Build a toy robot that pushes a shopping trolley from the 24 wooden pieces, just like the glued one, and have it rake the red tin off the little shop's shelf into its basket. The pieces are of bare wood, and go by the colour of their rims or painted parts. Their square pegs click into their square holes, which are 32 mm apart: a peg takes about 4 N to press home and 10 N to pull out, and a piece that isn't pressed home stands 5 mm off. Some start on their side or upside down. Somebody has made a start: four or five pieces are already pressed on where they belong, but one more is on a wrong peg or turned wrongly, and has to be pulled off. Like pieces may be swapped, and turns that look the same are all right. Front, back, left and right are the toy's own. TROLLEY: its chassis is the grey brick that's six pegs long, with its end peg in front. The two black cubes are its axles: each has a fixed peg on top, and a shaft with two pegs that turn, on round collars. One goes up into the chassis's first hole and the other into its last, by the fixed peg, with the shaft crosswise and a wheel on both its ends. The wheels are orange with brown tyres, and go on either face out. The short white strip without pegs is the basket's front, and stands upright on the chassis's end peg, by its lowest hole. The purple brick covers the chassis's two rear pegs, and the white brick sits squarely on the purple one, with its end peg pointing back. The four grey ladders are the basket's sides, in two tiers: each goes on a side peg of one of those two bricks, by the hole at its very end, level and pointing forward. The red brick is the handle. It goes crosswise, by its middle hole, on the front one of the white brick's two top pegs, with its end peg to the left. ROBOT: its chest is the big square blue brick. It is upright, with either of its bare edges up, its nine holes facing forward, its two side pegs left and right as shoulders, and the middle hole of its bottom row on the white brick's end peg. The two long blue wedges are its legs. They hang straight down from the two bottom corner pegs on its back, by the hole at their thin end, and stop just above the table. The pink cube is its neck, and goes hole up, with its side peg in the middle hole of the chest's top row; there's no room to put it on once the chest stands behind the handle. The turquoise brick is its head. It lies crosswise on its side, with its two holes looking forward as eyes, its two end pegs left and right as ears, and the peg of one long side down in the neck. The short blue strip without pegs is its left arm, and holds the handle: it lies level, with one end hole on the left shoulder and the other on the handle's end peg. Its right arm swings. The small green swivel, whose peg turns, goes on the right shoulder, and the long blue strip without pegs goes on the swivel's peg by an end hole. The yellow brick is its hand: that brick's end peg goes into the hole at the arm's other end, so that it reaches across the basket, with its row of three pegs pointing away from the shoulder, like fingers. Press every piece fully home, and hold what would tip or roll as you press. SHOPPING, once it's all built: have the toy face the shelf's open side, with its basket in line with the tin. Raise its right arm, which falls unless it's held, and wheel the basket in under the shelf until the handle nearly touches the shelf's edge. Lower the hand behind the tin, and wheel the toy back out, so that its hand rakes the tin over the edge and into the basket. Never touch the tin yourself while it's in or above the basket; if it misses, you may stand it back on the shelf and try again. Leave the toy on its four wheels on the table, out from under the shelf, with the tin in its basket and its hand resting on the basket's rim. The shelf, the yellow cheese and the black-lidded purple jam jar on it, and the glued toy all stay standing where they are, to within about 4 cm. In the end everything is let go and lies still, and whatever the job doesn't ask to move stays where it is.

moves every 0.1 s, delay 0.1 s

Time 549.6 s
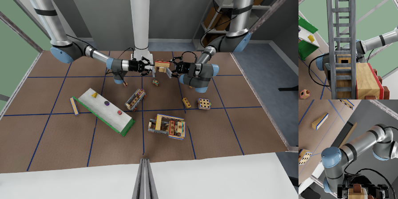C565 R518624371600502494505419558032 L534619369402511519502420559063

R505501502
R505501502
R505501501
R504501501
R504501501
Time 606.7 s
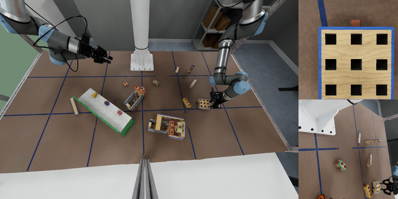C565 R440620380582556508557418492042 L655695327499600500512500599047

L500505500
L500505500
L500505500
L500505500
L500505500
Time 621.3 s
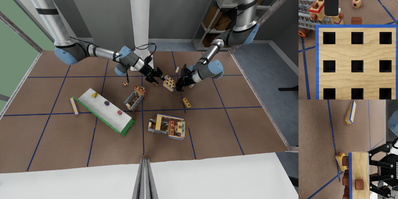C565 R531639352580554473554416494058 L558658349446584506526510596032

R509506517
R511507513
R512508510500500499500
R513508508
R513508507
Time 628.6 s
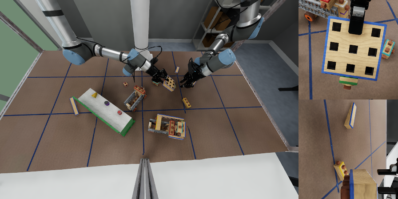C565 R542646356580553473554416494044 L571648351455589502511503599046

L518504511503491493500
L518505512503491493500
L518506512503491493500
L519507513503490493500
L519508513504490493500
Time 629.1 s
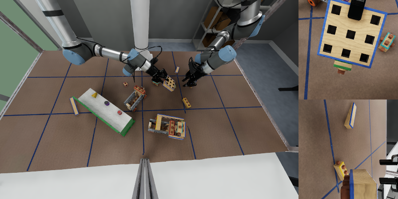C565 R542646356580553473554416494044 L577649354462592501501499600047

L519508514504490493500
L519509514504490493500
L519509514503490493500
L519509514503490493500
L519510514503491493500
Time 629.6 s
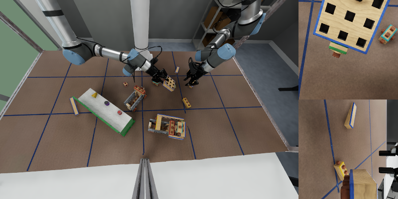C565 R542646356580553473554416494044 L582652358468595501490496599047

L519510514503491493500
L516509512503492494500
L516509512503492494500
L516509513503492495500
L517510513503492494500
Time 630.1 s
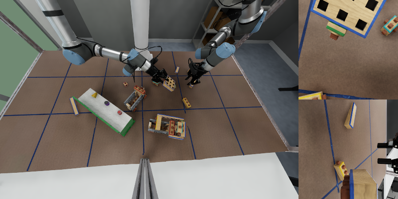C565 R542646356580553473554416494044 L588654362475597501481494598047

L517510514503492494500
L518511514503491494500
L517510513503492494500
L517511514503492494500
L517511514503492494500
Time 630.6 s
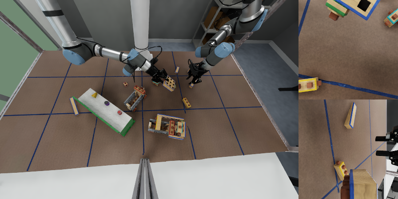C565 R542646356580553473554416494044 L594658366481598502472493596047

L517511514503492494500
L518511514503492494500
L518511514503492494500
L518511514503492494500
L514509512502493495500
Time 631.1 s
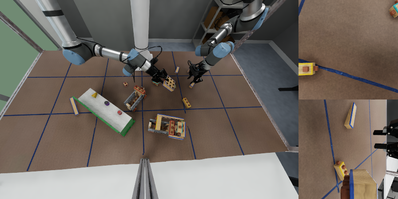C565 R542646356580553473554416494044 L598661369487599503464492593047

L514509512502493495500
L514510512502493495500
L516510513502493495500
L517511513502493495500
L517511514502493495500
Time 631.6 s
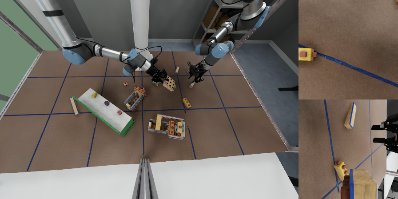C565 R542646356580553473554416494044 L603663373492600504457492590047

L517512514503492495500
L515510513502493495500
L516511513503493495500
L516511513502493495500
L517511513502493495500
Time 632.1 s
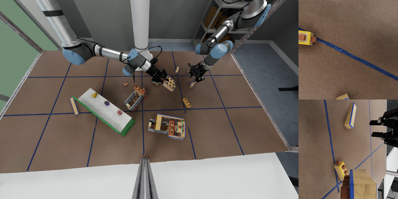C565 R542646356580553473554416494044 L608667377497600506450493586047

L517511514502493495500
L517511514503493495500
L517511515503493495500
L518512515503493495500
L518512515503493495500
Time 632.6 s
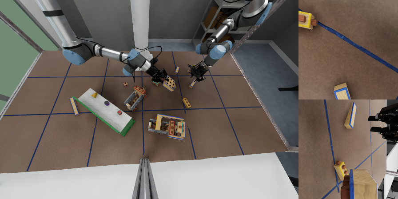C565 R542646356580553473554416494044 L613670381501600509443494582047

L518512515502493495500
L519512514502493495500
L519512514502493495500
L519512514502493495500
L519512514502493495500
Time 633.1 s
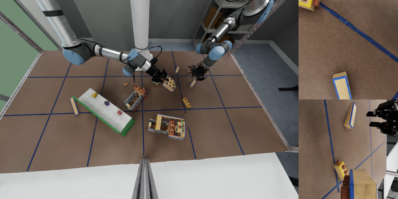C565 R542646356580553473554416494044 L618673385506599511437495578047

L519513515503493495500
L516511513502494496500
L516511513502494496500
L516511513502495496500
L517511513502495496500
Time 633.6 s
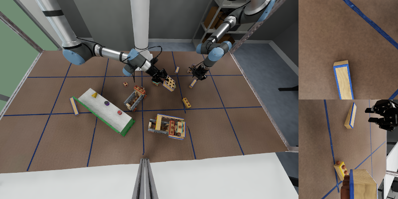C565 R542646356580553473554416494044 L623676389509599513432496573047

L517511513502495496500
L517510513502495496500
L516510512502495496500
L515509511502495497500
L514508510502496497500
